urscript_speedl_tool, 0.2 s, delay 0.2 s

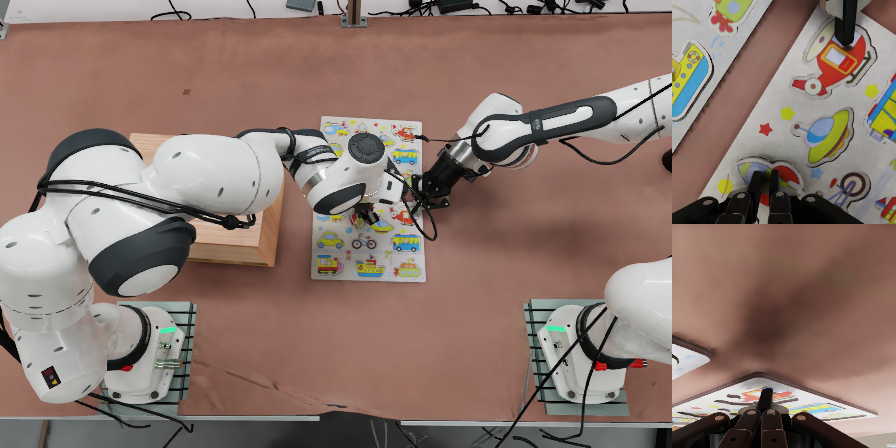R 190 1024 376, -54 64 -54, 70 -1 -71, 0. L 44 1007 366, 1 100 0, 51 0 -86, 12. Camera 1041, -2 95 31, 100 2 0

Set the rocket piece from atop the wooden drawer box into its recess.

speedl(in_tool([0.000, 0.000, 0.000, 0.00, 0.00, 0.00]), a=5) # right
rq_move(255) # right
speedl(in_tool([-0.006, -0.002, 0.020, 0.03, -0.04, -0.03]), a=5) # left
rq_move(254) # left
